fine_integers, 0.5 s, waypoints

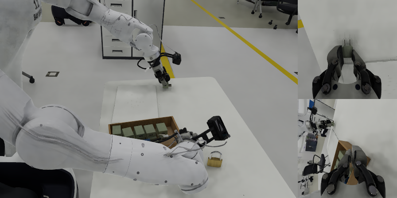R 543 -87 72, 28 88 -39, 38 -48 -79, 0. L 541 343 34, 42 -7 -90, -17 -99 0, 25. Camera 344 -656 612, 10 83 -55, 99 -12 0
54318,-8665,7235,-20010,-2291,-5447,0,54116,34268,3405,30180,-2524,6756,2489

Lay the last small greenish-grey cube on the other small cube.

53789,-8788,6462,-20160,-2245,-5239,0,52367,26263,9298,29164,-6091,6634,1102
